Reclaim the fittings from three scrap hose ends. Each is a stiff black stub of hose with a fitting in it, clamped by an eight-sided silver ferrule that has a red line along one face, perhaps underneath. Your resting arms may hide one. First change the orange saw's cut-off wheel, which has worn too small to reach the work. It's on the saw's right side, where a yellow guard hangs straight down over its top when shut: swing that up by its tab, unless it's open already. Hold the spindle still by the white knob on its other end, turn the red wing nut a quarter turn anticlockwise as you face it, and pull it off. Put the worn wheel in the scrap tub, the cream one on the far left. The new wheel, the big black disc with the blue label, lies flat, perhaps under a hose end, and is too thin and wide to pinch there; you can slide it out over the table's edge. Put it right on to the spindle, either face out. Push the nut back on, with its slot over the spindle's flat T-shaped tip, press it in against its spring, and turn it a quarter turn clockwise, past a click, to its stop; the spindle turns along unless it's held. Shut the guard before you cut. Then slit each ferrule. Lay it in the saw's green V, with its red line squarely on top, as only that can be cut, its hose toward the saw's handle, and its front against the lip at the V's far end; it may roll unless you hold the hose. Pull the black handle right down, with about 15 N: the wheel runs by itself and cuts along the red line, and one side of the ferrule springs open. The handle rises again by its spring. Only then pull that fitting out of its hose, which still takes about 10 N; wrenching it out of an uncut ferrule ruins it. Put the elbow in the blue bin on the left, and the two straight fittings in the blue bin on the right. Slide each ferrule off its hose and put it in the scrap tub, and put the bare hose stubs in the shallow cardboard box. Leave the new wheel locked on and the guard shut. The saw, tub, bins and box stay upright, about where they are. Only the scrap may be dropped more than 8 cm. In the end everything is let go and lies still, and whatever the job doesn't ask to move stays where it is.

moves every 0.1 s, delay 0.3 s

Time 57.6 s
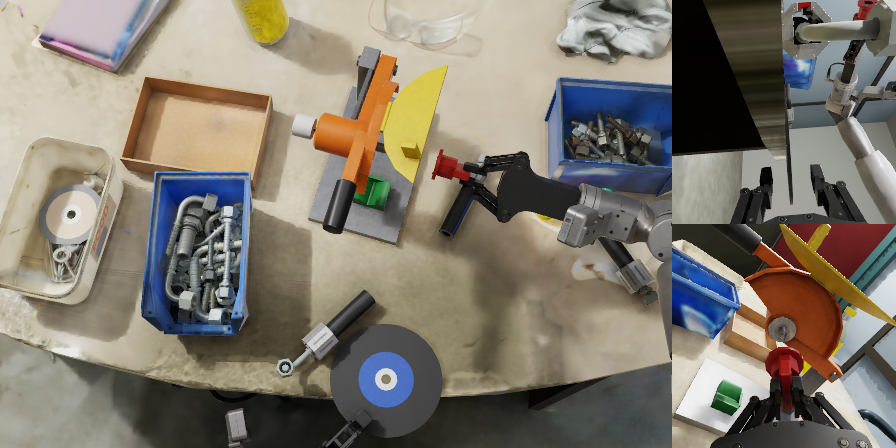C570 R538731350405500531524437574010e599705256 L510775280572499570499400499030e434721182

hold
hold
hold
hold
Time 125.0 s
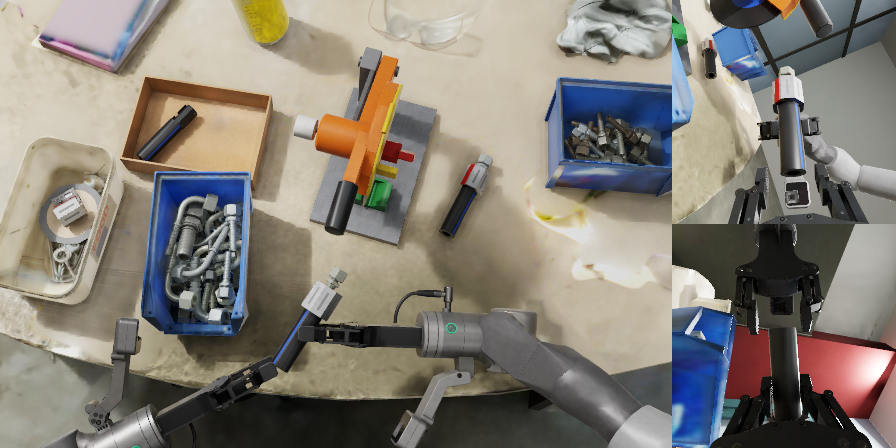C570 R487735299401488501511405471025e601711243 L481738291589496546511405470043e419718185

L507499504
L506500504
L507499504e499501503
L507499504e499501503
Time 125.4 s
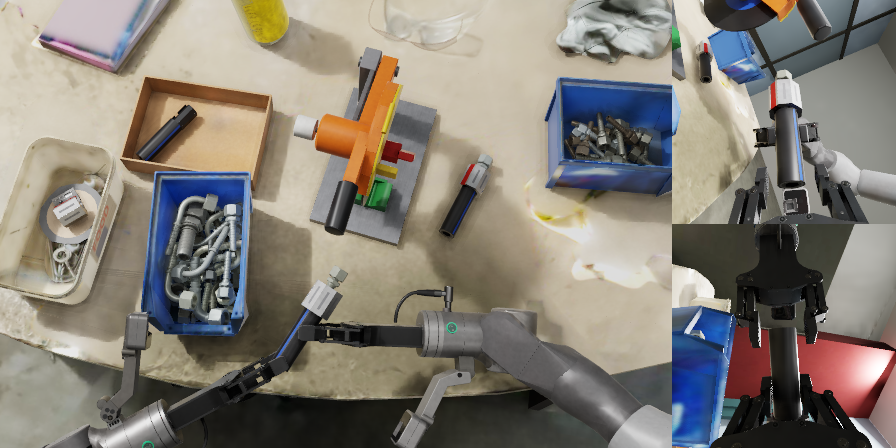C570 R487735299401488501511405471025e601711243 L484737293588495547511405470043e421719186

L505499503
L502499502500499500460
L500499501500499500460
L500499500500500499469
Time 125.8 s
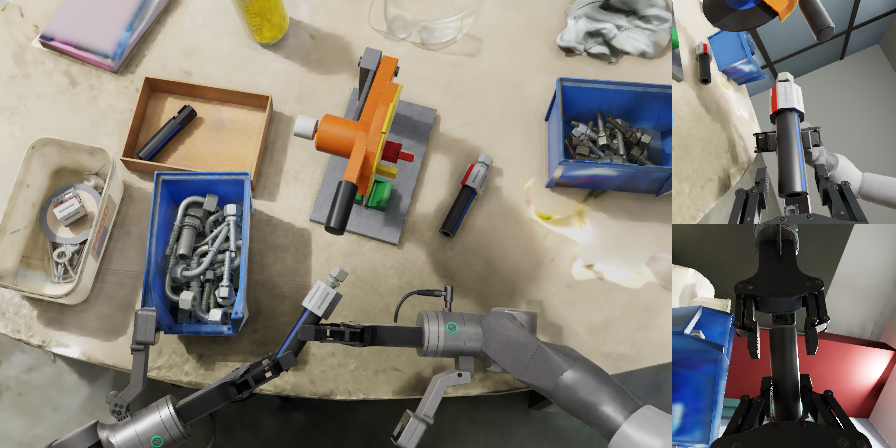C570 R487735299401488501511405471025e601711243 L486737294588495547511405470043e421720187

L500500500500500499476
L499500501500500500476
L499499501500500500476
R500500500500500500517 L500499501
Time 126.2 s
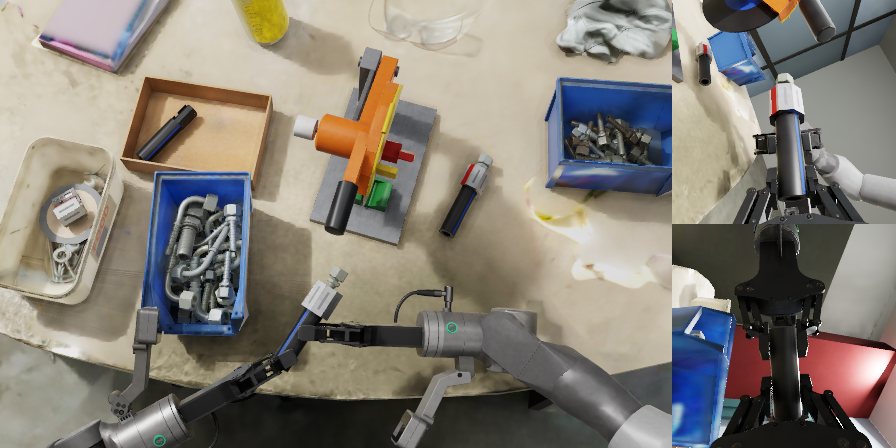C570 R487735299401488501511405471025e601711243 L487737295588495548511405470025e422720187

R499500500500500500517
R499500500500500500515
hold
hold
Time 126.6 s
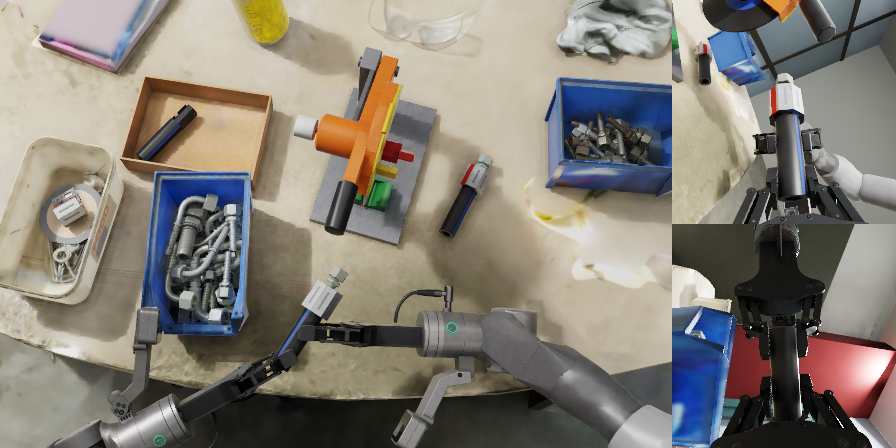C570 R487735299401488501511405471031e601711243 L487737295588495548511405470025e422720187

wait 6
R524503499
R548506498
R550490493489502496460 L508504501506504512490
R537468487479504494460 L517507503512507524490
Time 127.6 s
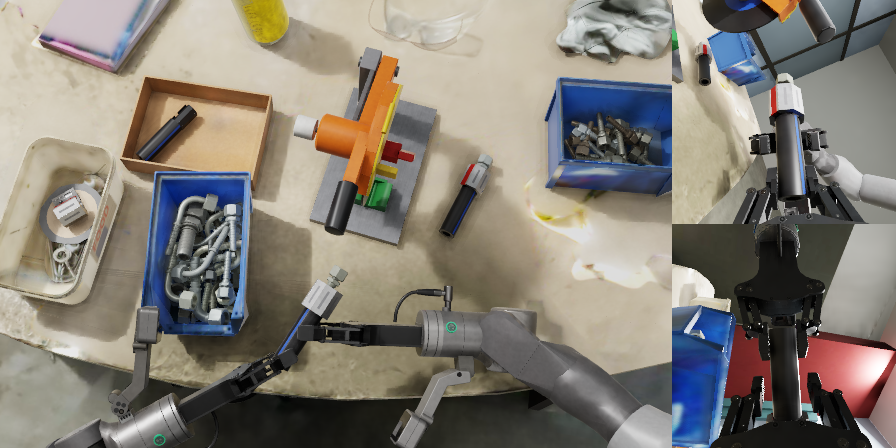C570 R488734299401487501512405471040e603710243 L487737295588495547511405470025e421721187

R530453479477503495472 L522504504514509528490
R530455478477502495491 L523504503514510528490
R530456478477502494500 L521508505515509528490
R529456479477502493500 L519510508516507528490
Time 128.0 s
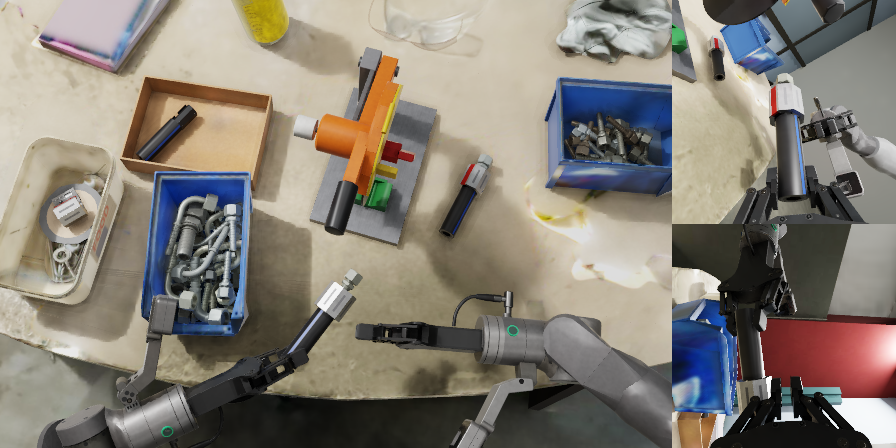C570 R505727297401493508506401490004e615698235 L491740296590511543530413460025e419721191

R528456481476502493500 L517517512518504528490
R527455485475503494500 L515520515519502526490
R516460501473503496500 L513522517519500525490
R505466516472503497500 L511520519520498525490
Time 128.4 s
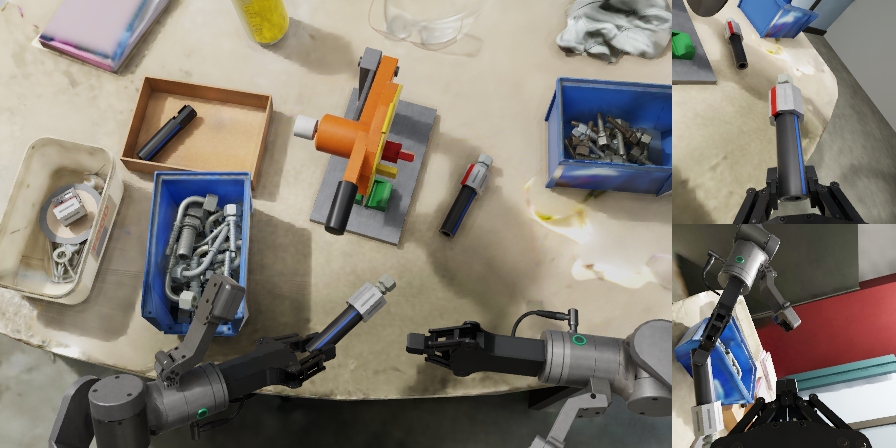C570 R518709291401505513498403526000e628674226 L497746300582541540557442441025e414723200

R492470533471504500500 L509514522521496524490
R484472544470505502500 L509510524521495523490
R479478548472507502500 L507508526521494523490
R477484549473509502500e482556541 L506507526520493523490
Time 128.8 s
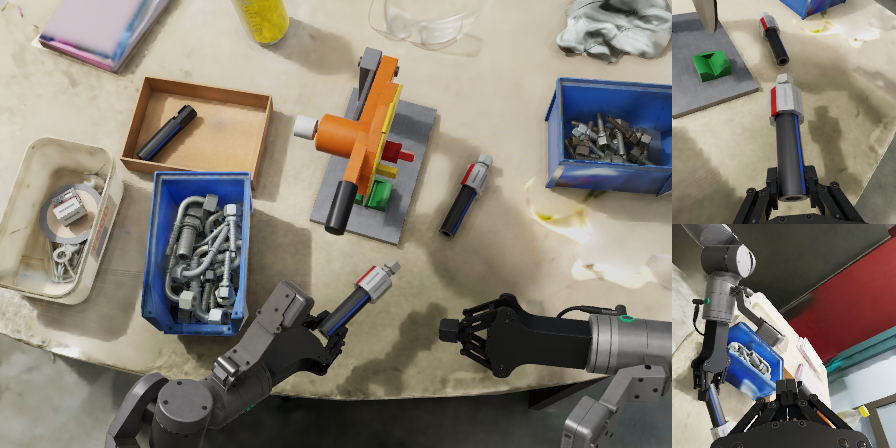C570 R523695294402517514496422563000e629660223 L500755309561557556573487433025e415725207

R474496545475512500500e479547539 L505507526520493523490
R473506541476515499500 L506506527521493523490
R471518535477518496500 L505507527521493523490
R470525533477519494500 L505508528521492524490
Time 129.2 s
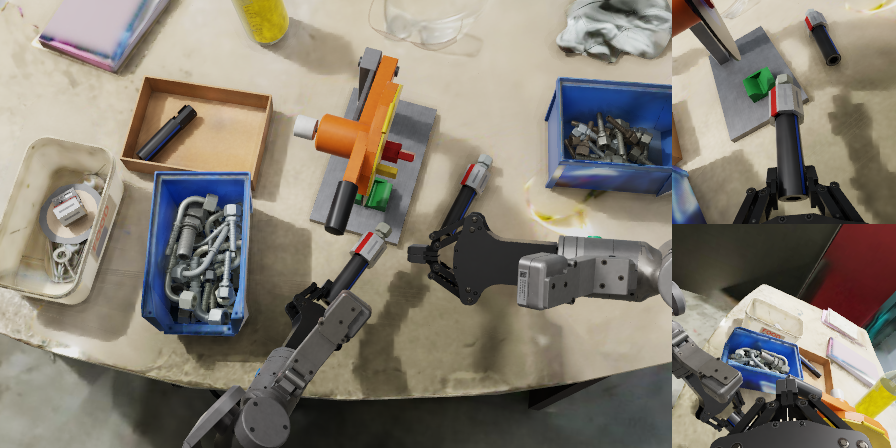C570 R514690312405525518506457590000e625678236 L500757321533553578577533445025e422729214

R469526528478518493500 L504506516511496514490
R469526529479518493500 L505504503502500504490
R480514517488510497500
R491502504497502500500
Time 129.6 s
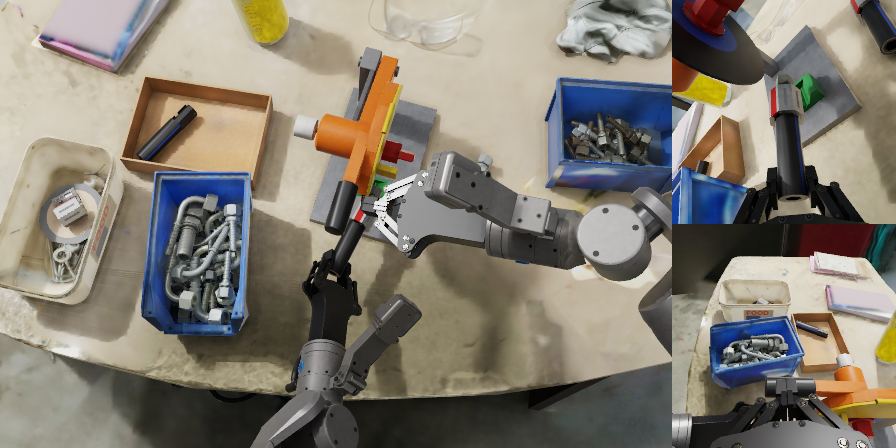C570 R503700328414541532530489595000e615689250 L500759332509536593565569467025e432732221

R501499502
hold
hold
hold
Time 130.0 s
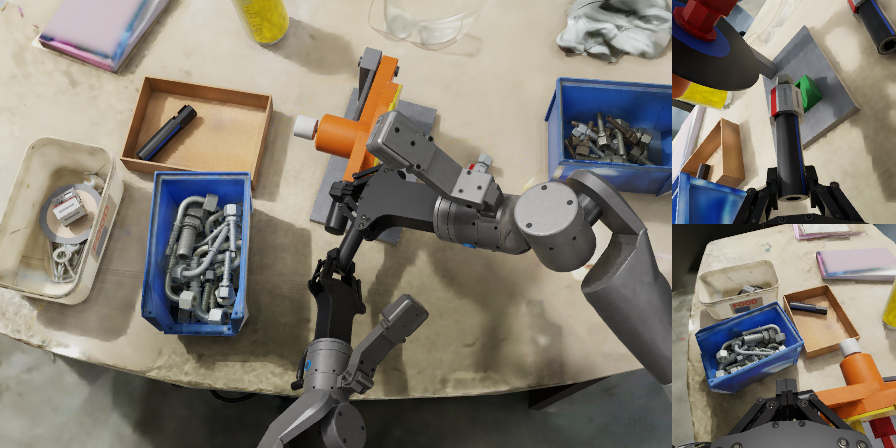C570 R497705333421550535541501591000e606695258 L501760332509536593564570467025e433732222

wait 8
L501499501e499500503
L503497501501500499490e494499511
L504497501501500498490e489497521
L504497500e485494527
L501499500500501501490e485493528
L498500501e486492525
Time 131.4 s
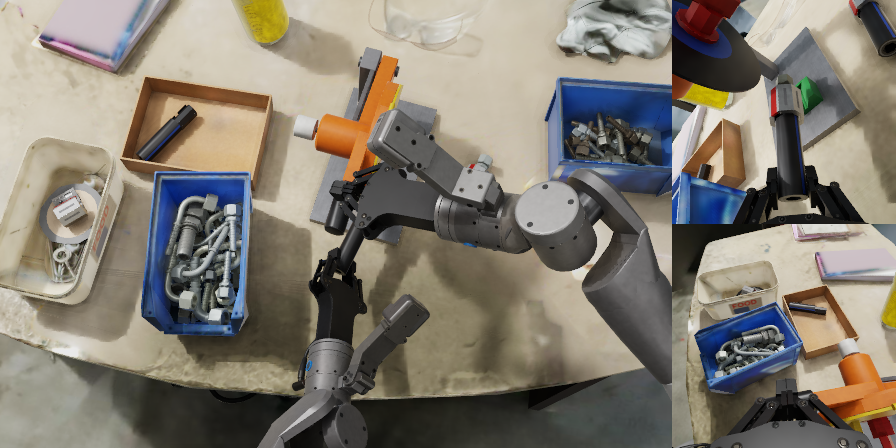C570 R497705333421550536541500591000e606695259 L501759332509535593565569468025e431732225

L497500501500501502490e491494517
Le497497507
hold
hold
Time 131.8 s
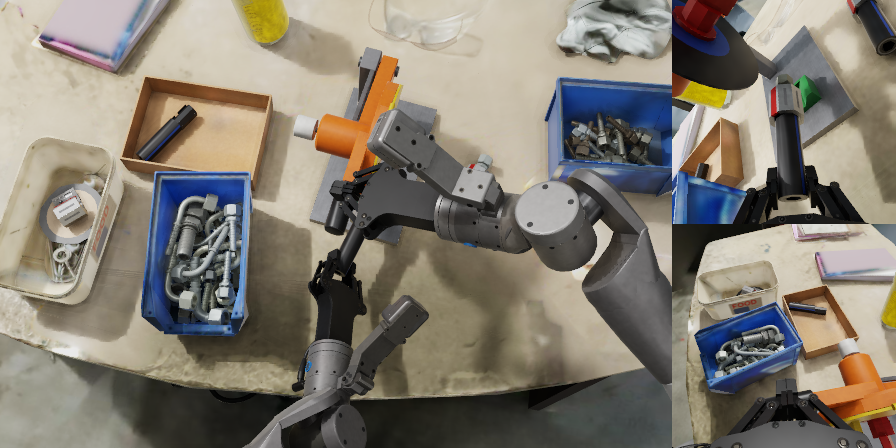C570 R497705333421550536541500591000e606695259 L501760332509536593564570467025e426729234

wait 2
L507502510500494499490
L511504518500489499490
L512504518500490499490
L507507515500493500490
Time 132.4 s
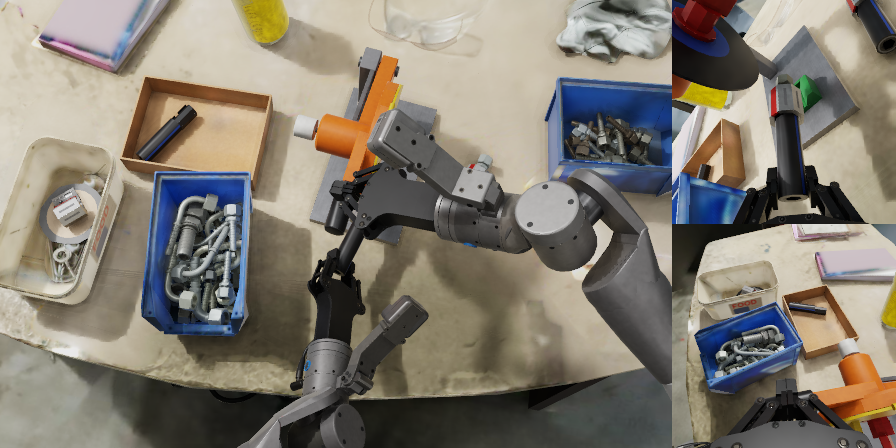C570 R497705333421550536541500591000e606695259 L501760333508535593564570468025e427729236

L505508512500494500490
L505507510500495499490
L504505509500496499490
L501506506
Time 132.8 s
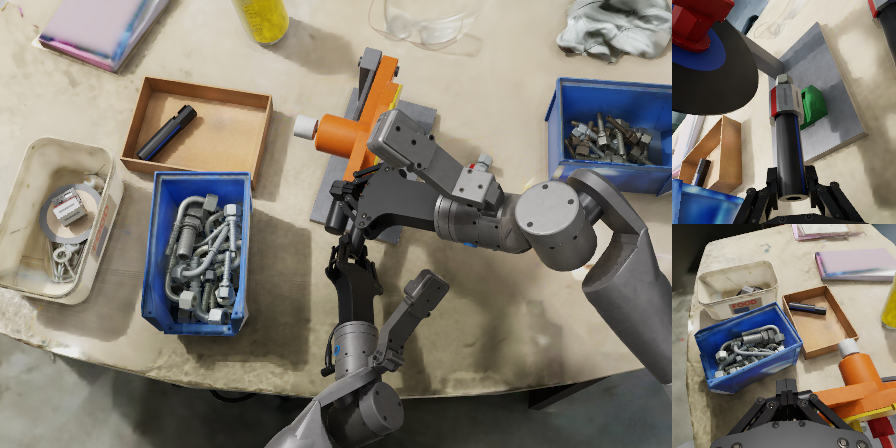C570 R497705333421550536541500591000e606695259 L505762339497535594567570476025e440731238

L501506504
L500507503e499498509
L500505503e498497509
L500503503
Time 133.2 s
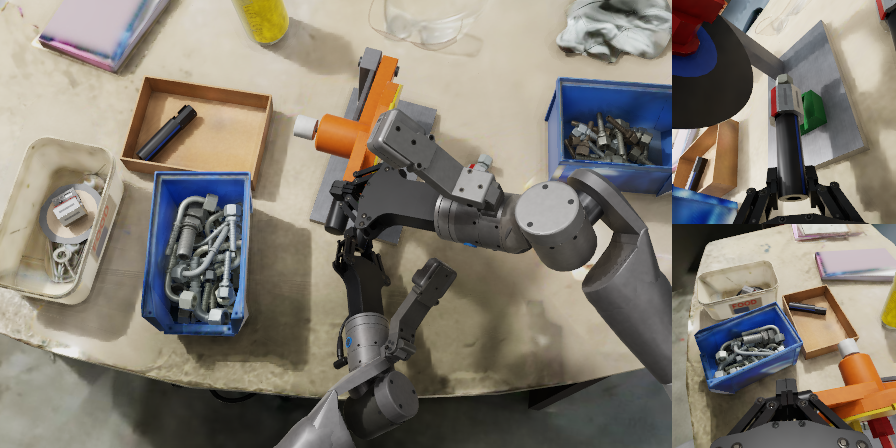C570 R497705333421550536541500591000e606695259 L506764342493535594569569479025e445731239

L500505502
L500504501
L500502500
L500502500
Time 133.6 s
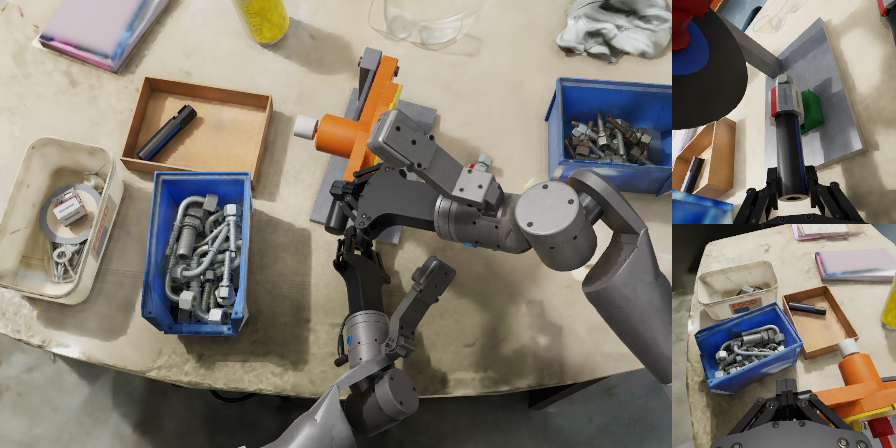C570 R497705333421550536541500591000e606695259 L506766343493535594569569480025e445730241

L500502500
L500502500
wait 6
R499513493500499500500
R499525487500498500500
R497535484
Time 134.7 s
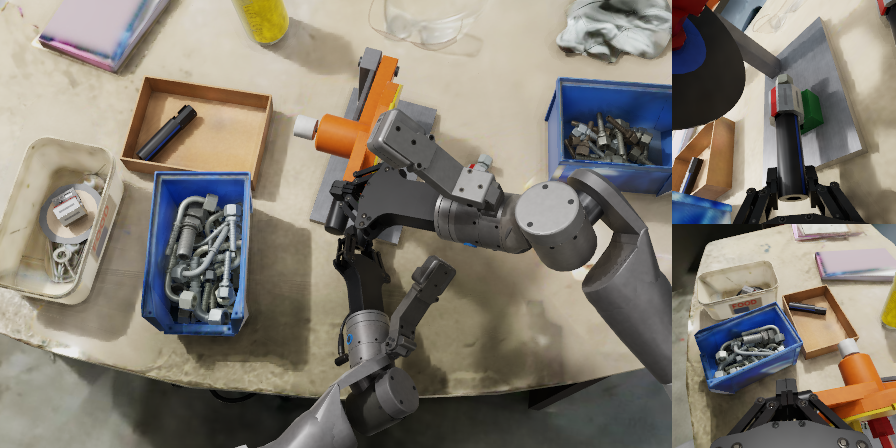C570 R497705333421550536541500591000e607695258 L507766343493534594569569480025e445730242

R495536486
R494540487
R495541488
R498530492
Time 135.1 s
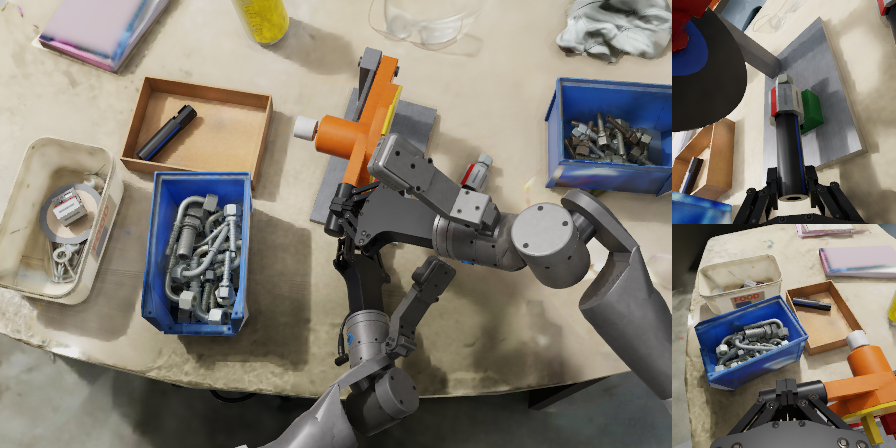C570 R496712330420548536540499592000e608697255 L507766343493534594569569480025e445730242

R500526495
R499526497
R500522498
R501520499
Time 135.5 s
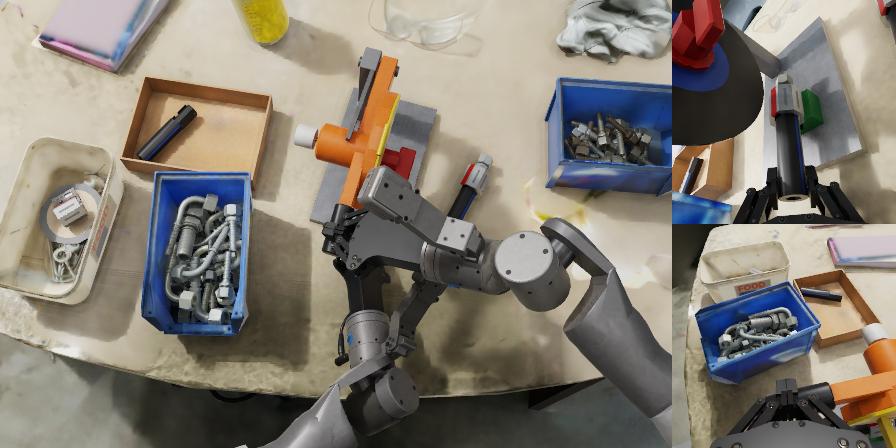C570 R494722327419548535539500592000e608700251 L507766343493534594569569480025e445730242

R501519499e496508496
R501519499e495508495
R501514499
R502513500
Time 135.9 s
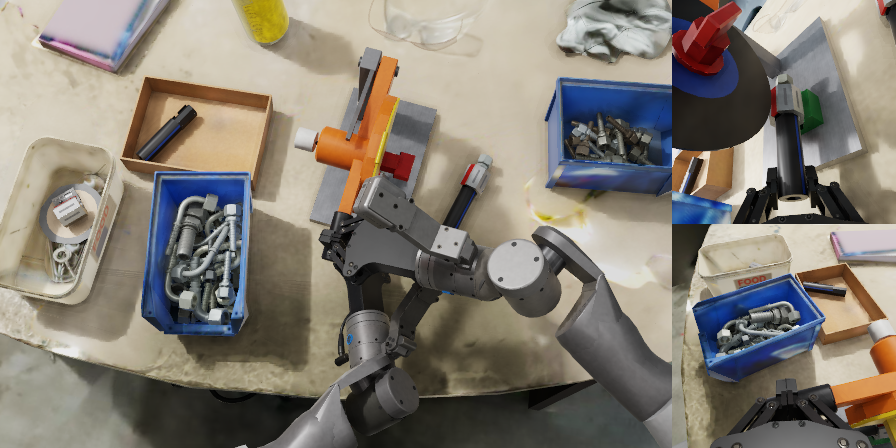C570 R493728327419548534539500592000e607701251 L507766343493534594569569480025e445730242

R502514500
R502516499
R502518499
R503521499
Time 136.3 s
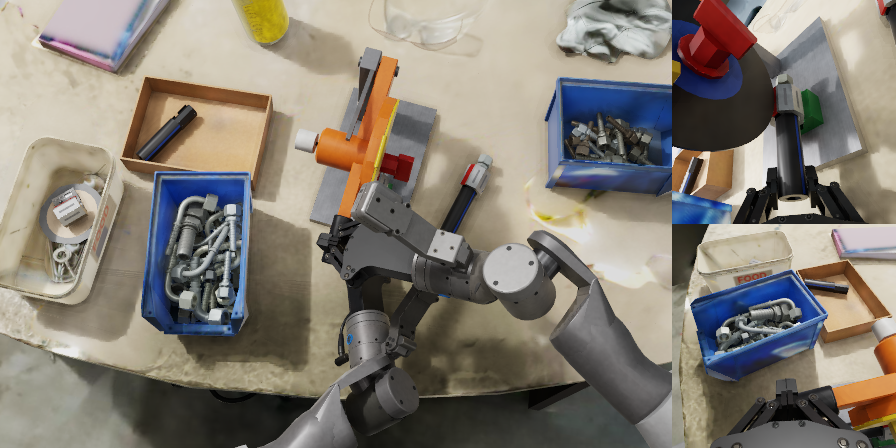C570 R492730327419548534539500592000e606703250 L507766343493534594569569480025e445730242

R503519499498501498500
R503515499
R504514499498501498500
R504514499498501497500
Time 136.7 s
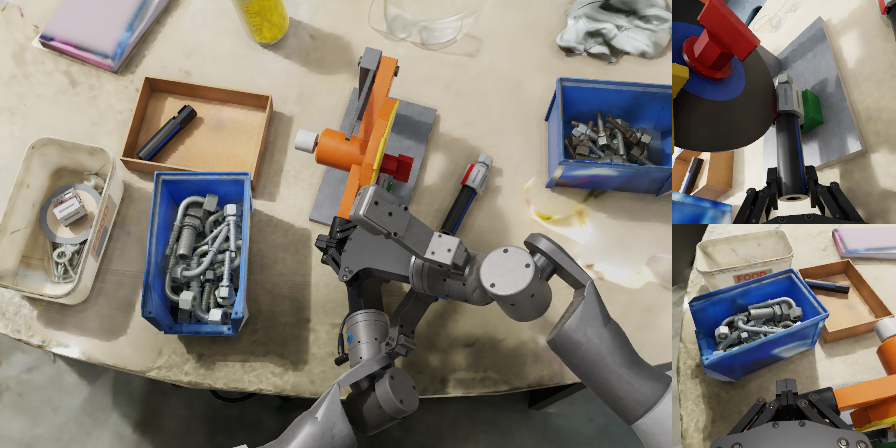C570 R492732327419547535539499592000e605704250 L506766343493534594569569480025e445730242

R504514498498501497500
R504514498498501497500
R504514499498501497500
R504514499498501497500
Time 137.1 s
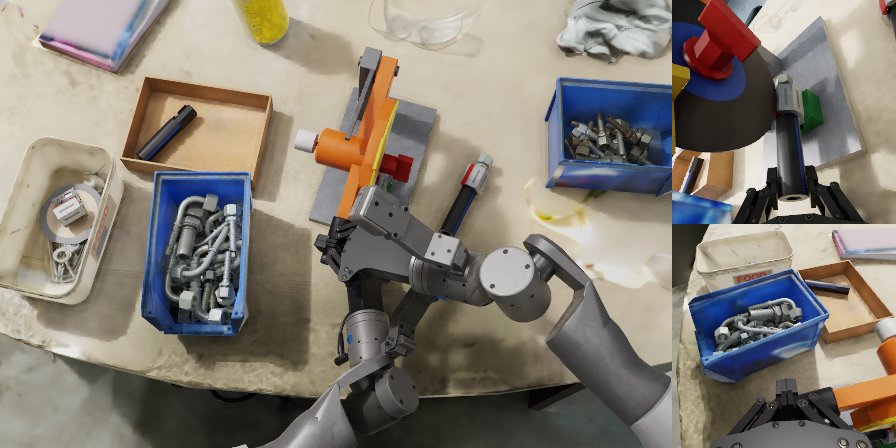C570 R492732327419547535539499592000e605704249 L506766343493534594569569480025e445730242

R504514498498501497500
R504514498498501497500
R504514499498501497500
R504514499498501497500
R504514498498501497500
R504514498498501498500
R504514498498501498500
R504514498498500497500
R504514498497500497500
R504514499497501497500
R507498499498501497500
R510482498498501498500
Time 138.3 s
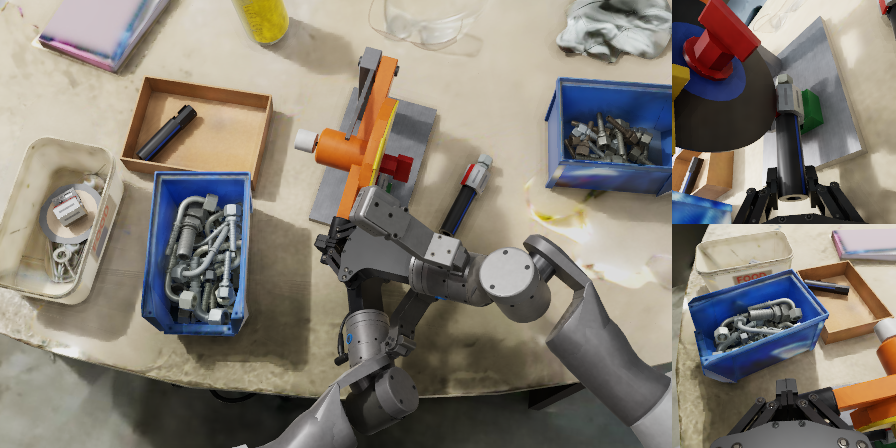C570 R492732327419546535539499592000e605704249 L506766343493534594569569480025e445730242

R510467501
R508462504
R506460507
R504459509
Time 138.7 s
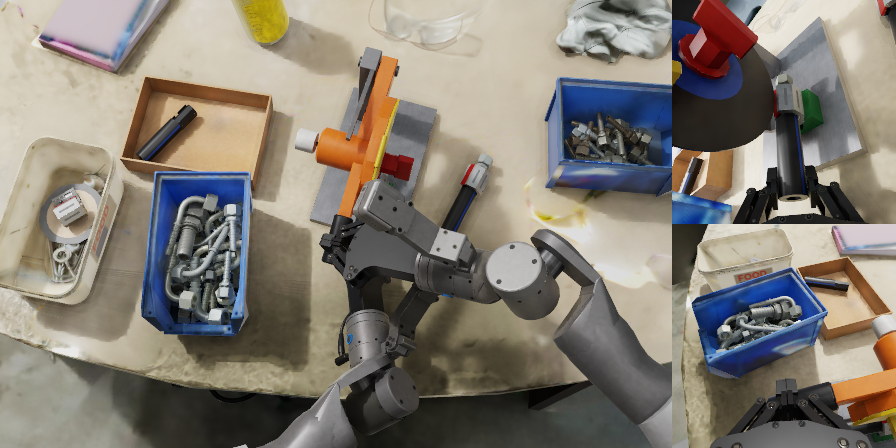C570 R494728327420549534539501592000e606702250 L507766343493535594569569480025e445730242

R504459512
R503459513e494493517
R502475509e495497511
R500490504
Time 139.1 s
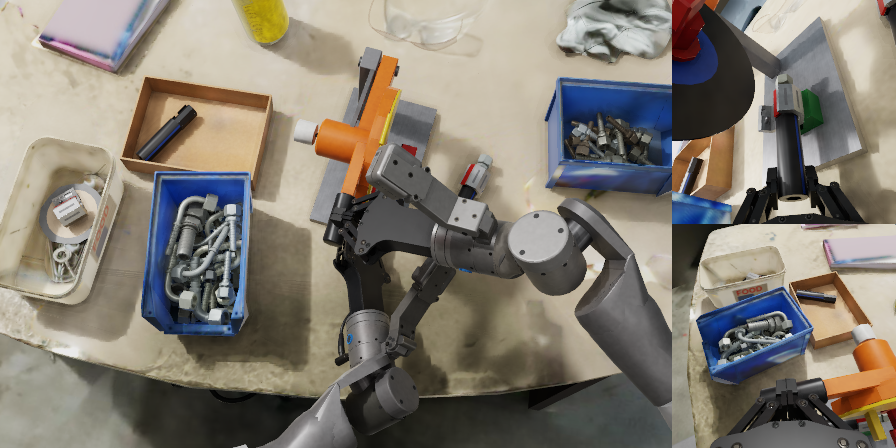C570 R497713330420550534540501592000e607698254 L507766343493535594569569480025e445730242

hold
hold
hold
hold
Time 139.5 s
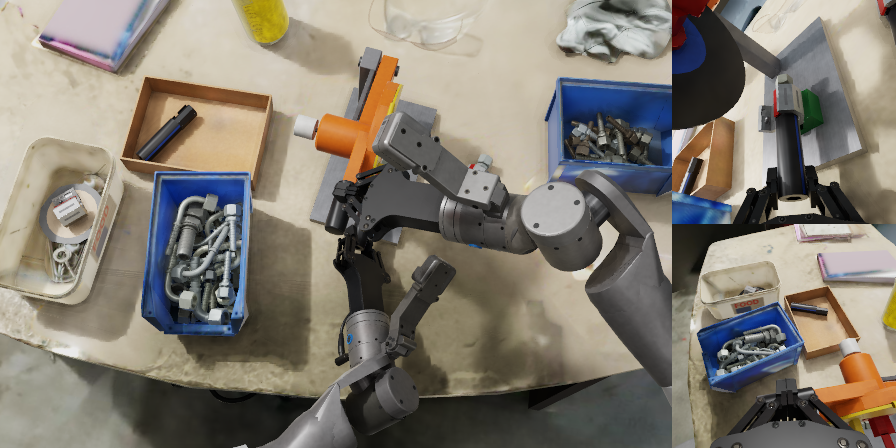C570 R498704333420549535540500592000e606696257 L507766343493535594569569480025e445730242

R519494488508489499540 L499493498502501500490
R539488476516479500540 L498486496503502499490
R554491473520478498531 L492484484503508499490
R553497470520479496512 L486483474504513498490
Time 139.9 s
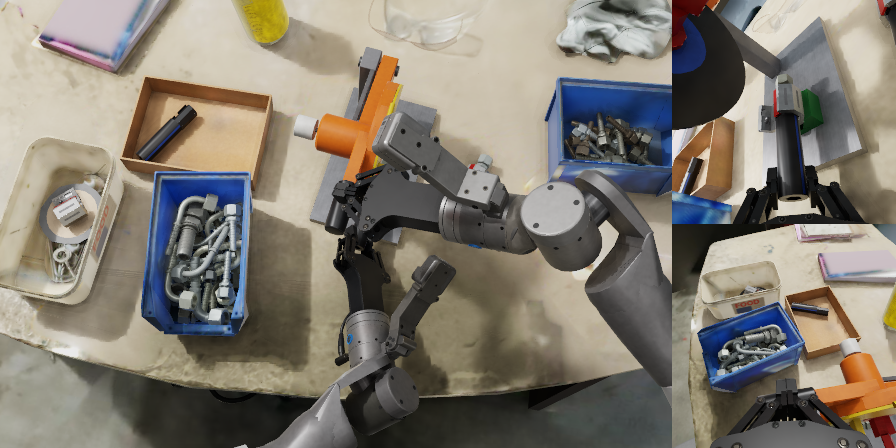C570 R498704331418548532536499593004e608695256 L506766343493534594569569480025e444730241

R549508469522481496500 L481486468504516499490
R545517470523482496500 L482485468504516498490
R532537475522482498500 L488482474509520502490
R521549484523482500500 L495481479514525507490
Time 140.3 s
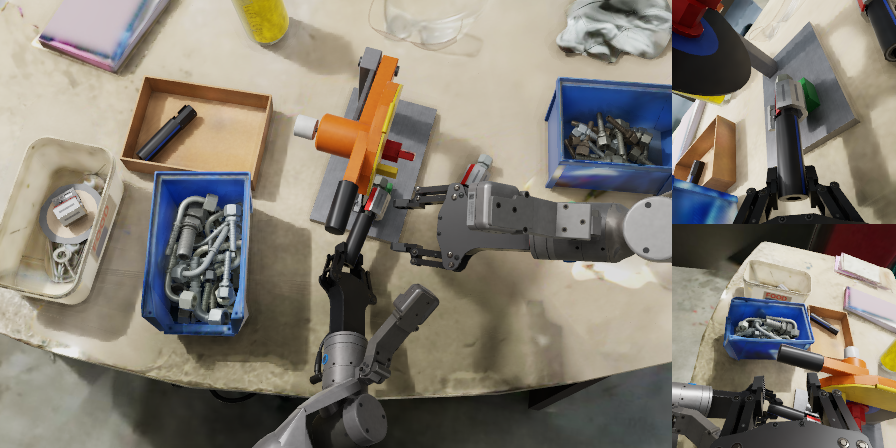C570 R517700319411542517504470595039e621684244 L503764334506533594566569472025e430729238

R512558487522482502500e488532498 L497480482517526509490
R508559489521482503500e482541503 L498478482518526508490
R503535495511490503500 L501472479520523509490
R501511500502498502500 L502467477523519509490
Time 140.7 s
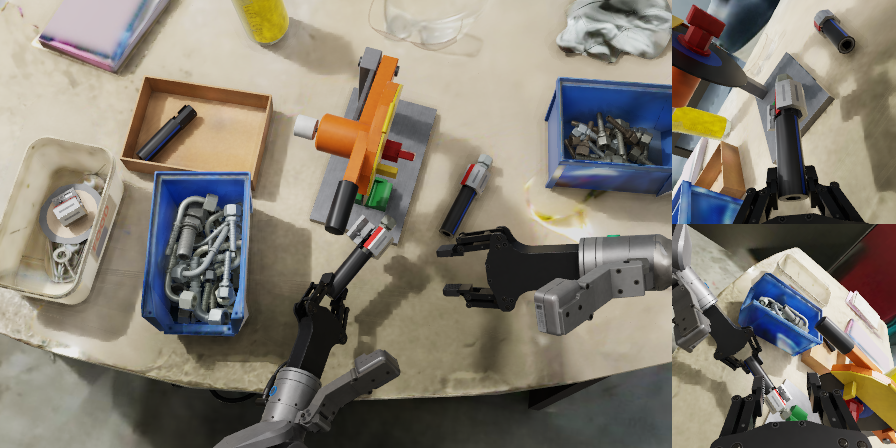C570 R529714311408539506479438575039e624682235 L499760323533523591551577462025e407720237

L503462477526517506490
L500461479528515506490
L496462484528514505490
L494463486528514504490
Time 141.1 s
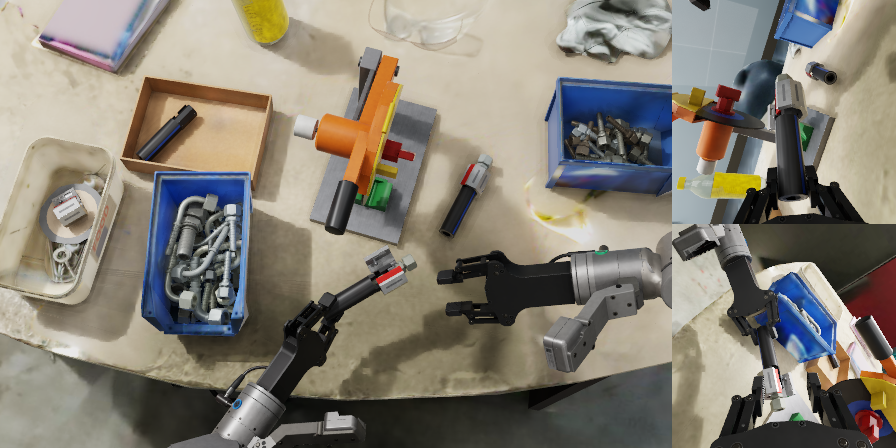C570 R530727309407536500472427563039e620691236 L499750313558505581529592474025e394709240

L495477494517508502490
L498490500506502500490
L502493500
L502492500
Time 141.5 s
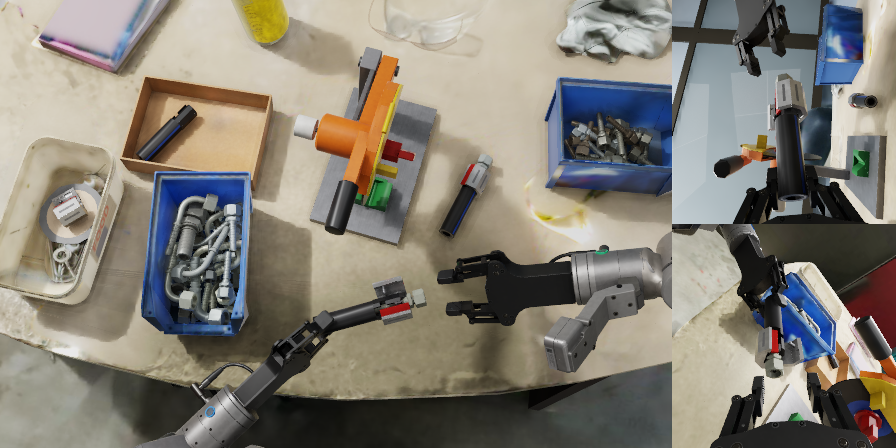C570 R530726309407535500472427563039e620691236 L498738306573483566518598504025e389702241

L503492500
L503492500
L502492500
L502492500
L503492500
L503492500
L502492500
L502492500
L503492500
L503492500
L502492500
L502492500
L503492500
L503492500
L502492500
L502492500
L503492500
L503492500
L502492500
L502492500
L503492500
R498506499499500500500 L503492500
R497513497498500501500 L502492500
R489515497 L502492500
R482512499 L503492500
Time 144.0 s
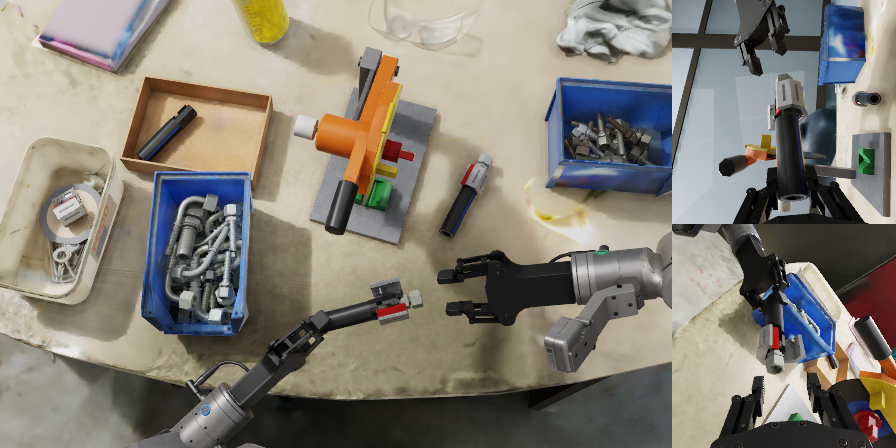C570 R530727309406535500473427563039e619692236 L497738306573483566518598506025e389701241

R478508500 L503492500
R477508499 L502492500
R485505498499499500460 L502492500
R494501498499499500460 L503492500
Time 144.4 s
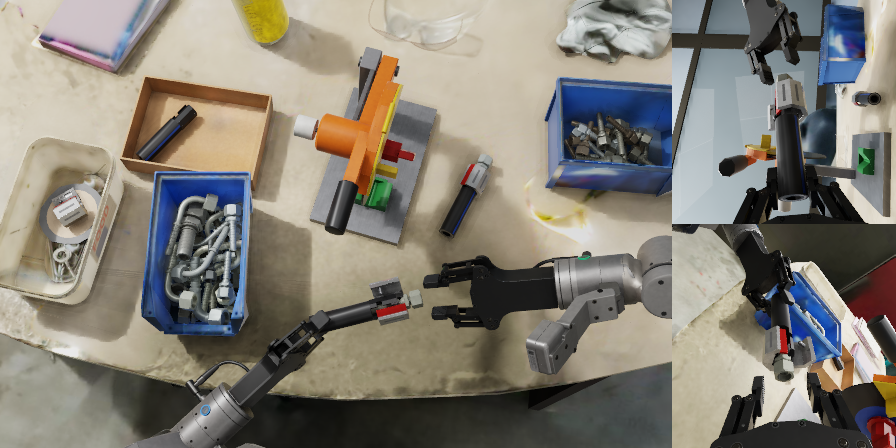C570 R525731309406534500474428564039e617695237 L497738306573483566518598506025e389701241

R500500499500500500473 L503492500
R500500500500500500481 L502492500
R500500500500500499481 L502492500
R500500500500500499481 L503492500
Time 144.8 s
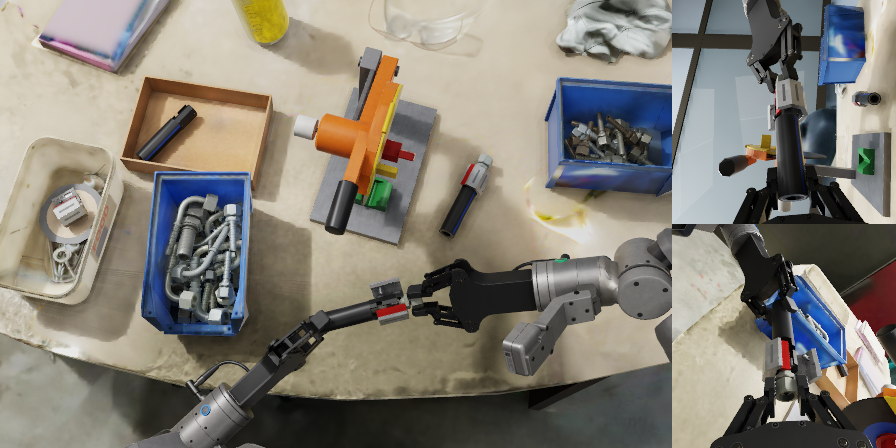C570 R521733308406534499473428565019e615698238 L497738306573483566518598506025e389701241

R506499501 L503492500
R513497502 L502492500
R518497504 L502493500
R520498506 L501494501
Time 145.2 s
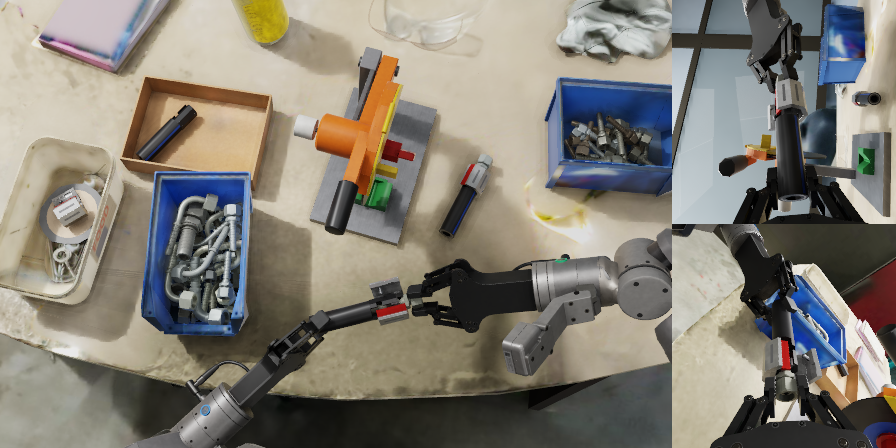C570 R521733308406534499473429565019e615697238 L497738306574483565518598506025e389701241

R520498506 L501494501
R519498506 L501494501
R514499504 L500494501
R512499504 L500494502
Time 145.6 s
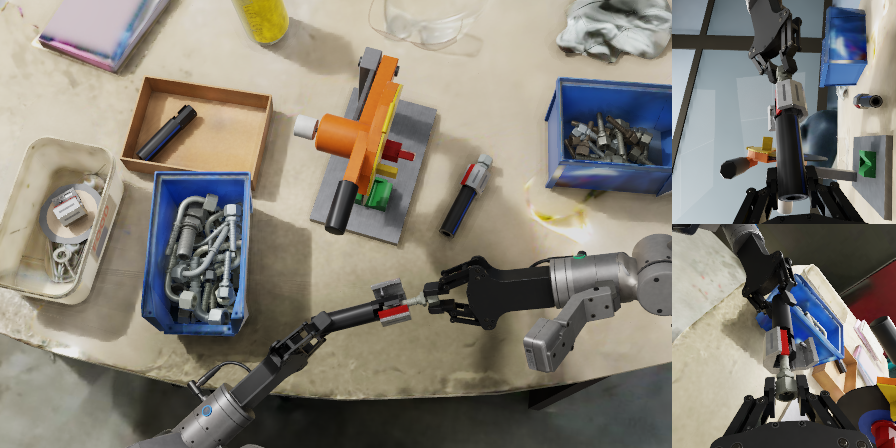C570 R526731309406534498473429565019e617695238 L498738305574482565518598506025e389702241

R511499503 L501494501
R510498503 L501494501
R509498502 L501494501
R508499502 L501494501
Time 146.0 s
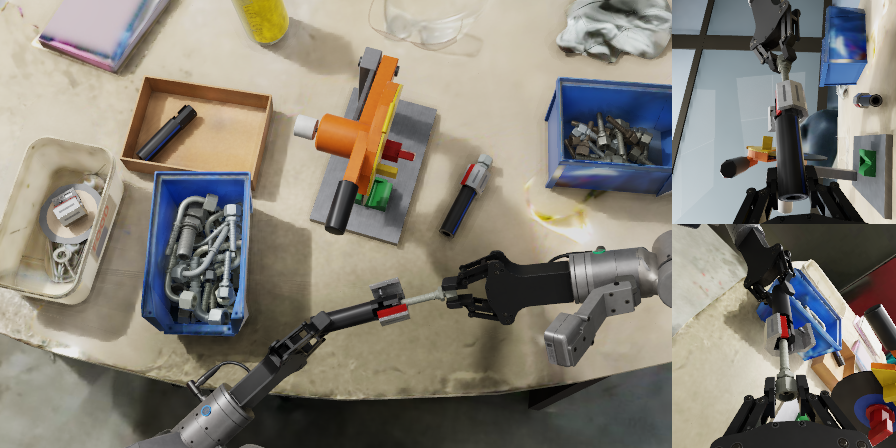C570 R531731310406534499473429565019e618694238 L497738306574482565518598507025e389702241

R508499502 L502494501
R508498502 L502494501
R505499501 L501496500
L501496500
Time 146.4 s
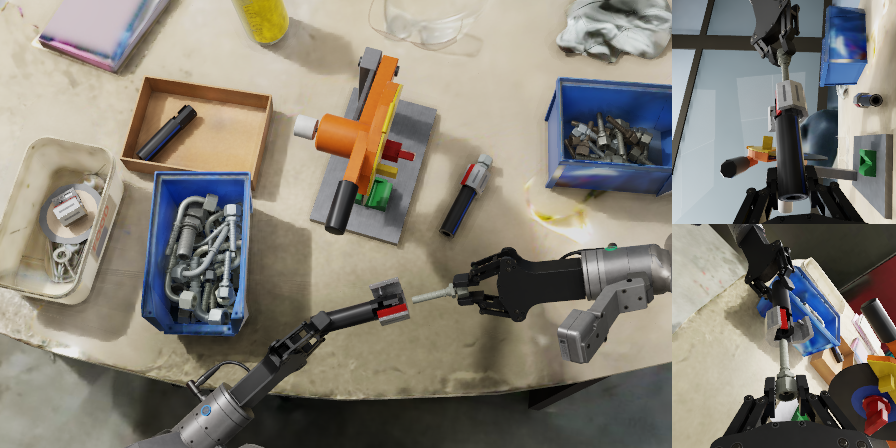C570 R535730311406534499473429565019e619693238 L497737306574482565518598507025e389701241

L501496500
L501496500
L501496500
L501497500
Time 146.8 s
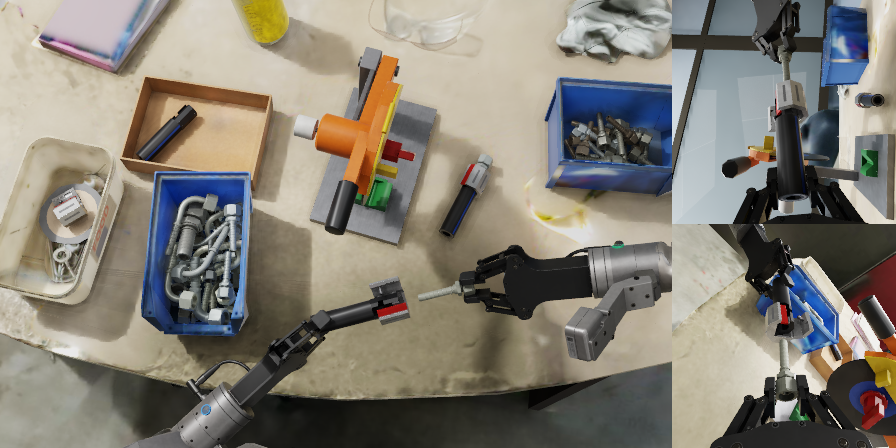C570 R536730311406535499473429565019e619692238 L497737306574482565518598507025e389701241

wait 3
R512498509493510500490 L478492504490504494490
R523497519485520500490 L455486508480507489490
R529497521481524499490 L442483514479507489490
R528497520481524499490 L444483513479507488490
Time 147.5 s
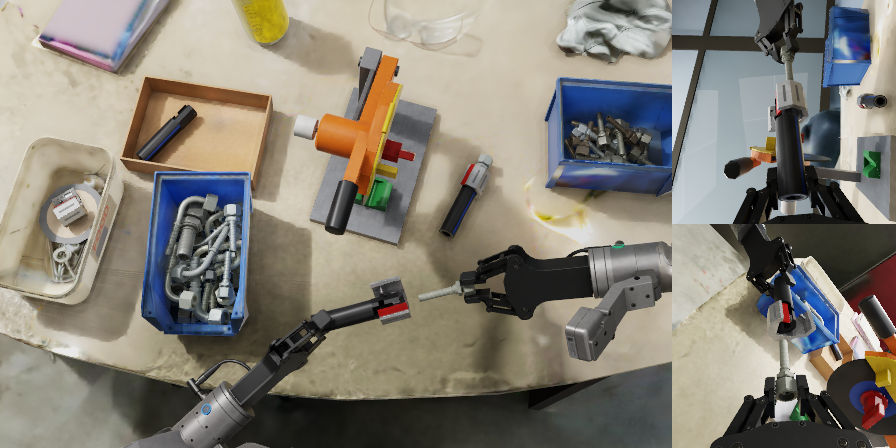C570 R537730312406535501475430567019e619691237 L497736306574482564521598504025e387699241

R528496520481524500490 L445489521482504491490
R528496519481524500490 L447494527486502495490
R529497520482524499490 L449499533489500498490
R529497521482524499490 L450502537492498499490
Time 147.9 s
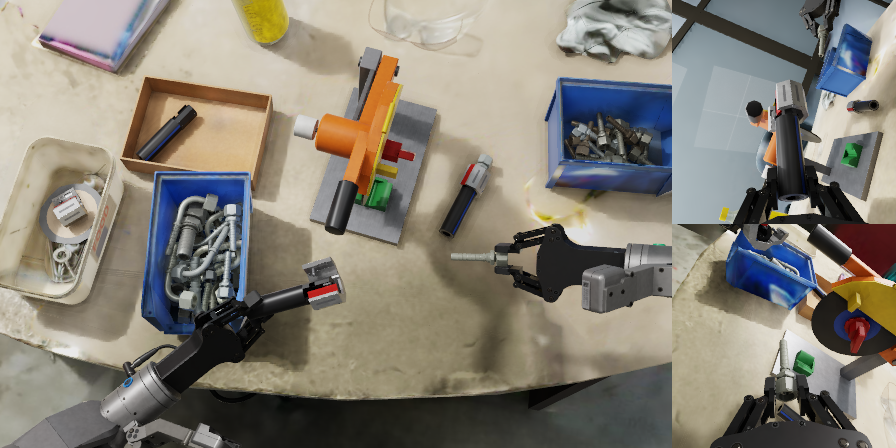C570 R548728322411539523501451587019e624683232 L476730310578487561537588471025e378684235

R530499523483524500490 L451503538493498500490
R531499526484525500490 L451503539492498500490
R533500529485526500490 L450502539492498500490
R533501531486526499490 L450503538492498499490
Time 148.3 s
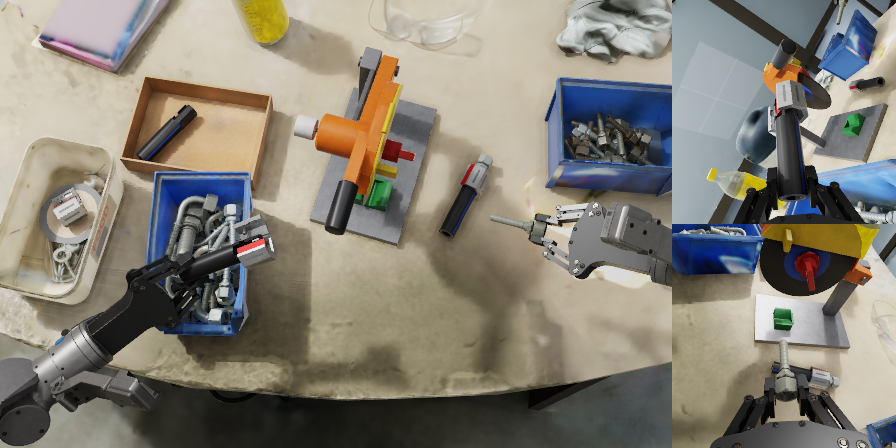C570 R560727331423548542534476591019e627676228 L456730322578493562542580457025e375676233

R534502533486526500490e495517510 L449506533491497501490
R534501535487527500490e492523515 L447509528489496502490
R535501536488528500490 L444513518486495504490
R534501535488527501490 L442516511485494506490
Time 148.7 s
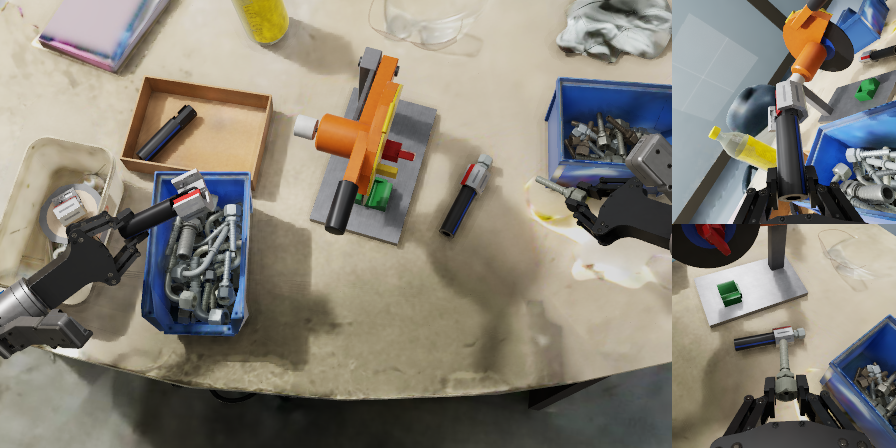C570 R574729343443561555566494575019e627675229 L436731336577500564544573448025e376676236

R534502538486525501490 L440517508484493506490
R534502541485523500490 L440517507483493506490
R531505544485518500490 L441516507483494507490
R527509544485514500490 L440515508484494507490
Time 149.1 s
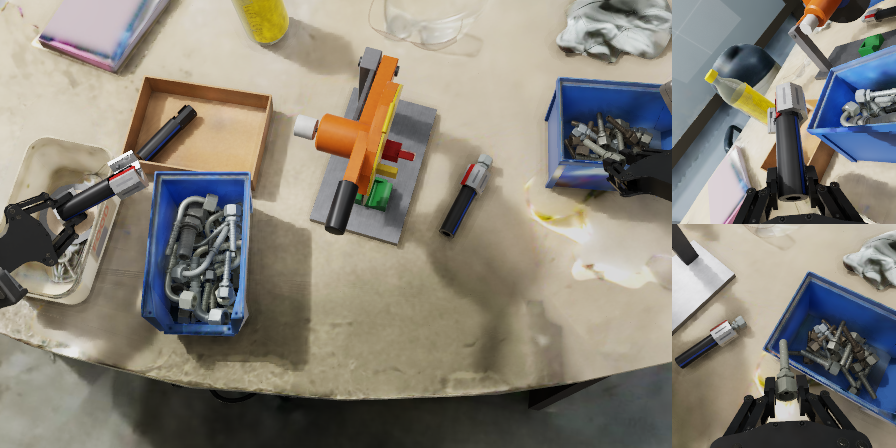C570 R589732357467574559590506543019e622683239 L414737342572517568545563437025e376674237

R516518531491508500490 L459506509490499517490
R505523518497503500490 L478497509494506527490
R501533506 L493485510498511529490
R498535504 L499482510499512528490
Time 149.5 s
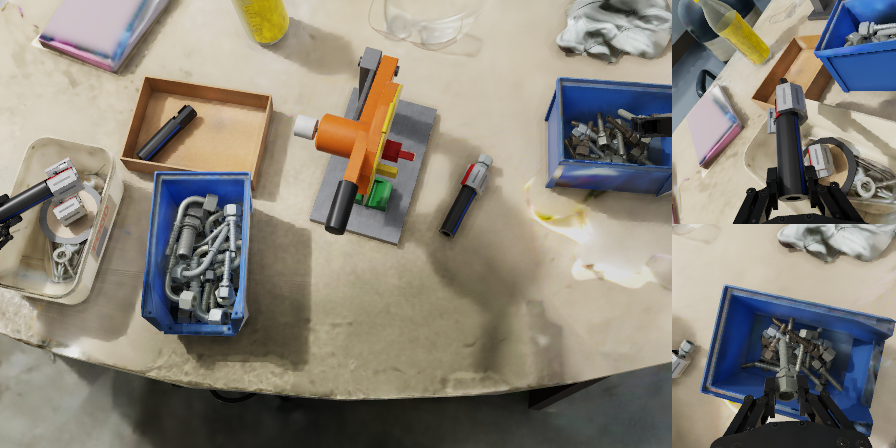C570 R601737373481585548598511519019e611685260 L391744344563542565543551426025e376672238

R498537503 L504483509500513528490
R498538503 L505485509500513528490
R498523501 L509488508501515527490
R499509499 L513490508501516527490
